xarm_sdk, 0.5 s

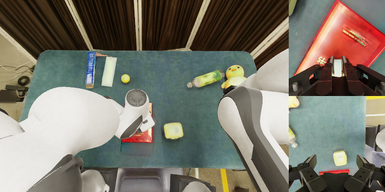R 322 -257 307, -3 1 -100, -100 0 3, 85. L 328 57 39, -1 1 -100, -62 78 1, 16. Camera 144 13 850, 37 3 -93, 10 -99 1
right.set_servo_cartesian([322.5, -257.0, 306.6, 178.5, 0.3, -90.2])
right.set_gripper_position(849)
left.set_servo_cartesian([328.3, 56.9, 38.6, 179.5, -0.1, -141.7])
left.set_gripper_position(158)

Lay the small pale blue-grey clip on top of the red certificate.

left.set_servo_cartesian([329.9, 56.0, 33.5, 179.9, 0.1, -141.3])
left.set_gripper_position(5)
